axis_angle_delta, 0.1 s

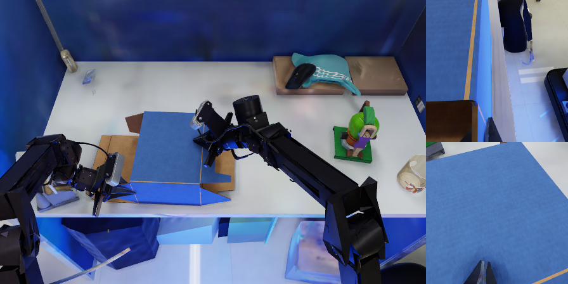R 499 16 135, 35 78 -53, 91 -41 -1, 0. L 392 187 75, -9 -86 -50, -100 10 0, 2. Camera -6 3 854, 57 -3 -82, -6 -100 0

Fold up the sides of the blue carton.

right position: 0.1 0.0 -0.6; rotation: -0.28 -0.71 -0.65 0.2
left position: 0.1 0.0 0.0; rotation: 0.99 0.00 -0.10 0.7; gripper: 1.7
